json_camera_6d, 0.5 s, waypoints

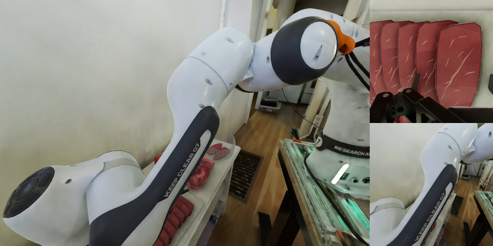R -157 359 408, 17 78 60, -58 57 -58, 88. Camera 523, 1 -91 -41
{"arm": {"position": [-0.157, 0.359, 0.408], "rotation": [0.799, 0.249, -0.547, -0.578, 0.570, -0.584], "gripper": 0.088}}

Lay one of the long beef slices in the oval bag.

{"arm": {"position": [-0.159, 0.360, 0.407], "rotation": [0.800, 0.253, -0.543, -0.580, 0.555, -0.596], "gripper": 0.088}}
